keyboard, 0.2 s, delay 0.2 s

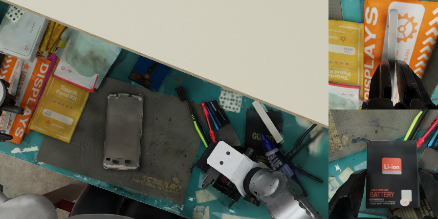R 110 841 22, -40 87 27, 57 1 82, 60. L -304 836 141, 0 100 0, -97 1 24, 8. Camera 891, 0 99 15, 100 0 0

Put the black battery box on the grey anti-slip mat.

R> r1 w3 e3 x14 L> f2 x8
